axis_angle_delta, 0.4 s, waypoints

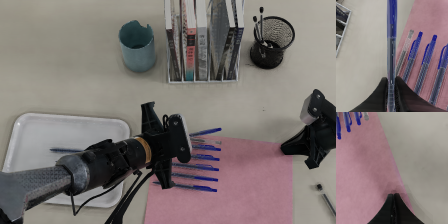R 288 -240 14, -5 69 -72, 80 -40 -45, 0. L 289 -2 66, 46 -50 -73, -89 -24 -39, 8. Camera 3 -4 853, 40 2 -92, 1 -100 -2

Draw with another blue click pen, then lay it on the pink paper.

right position: -0.1 -0.3 -0.5; rotation: -0.99 0.02 0.12 1.3
left position: 0.4 -6.1 -0.4; rotation: -0.95 0.29 0.14 14.6; gripper: 0.0
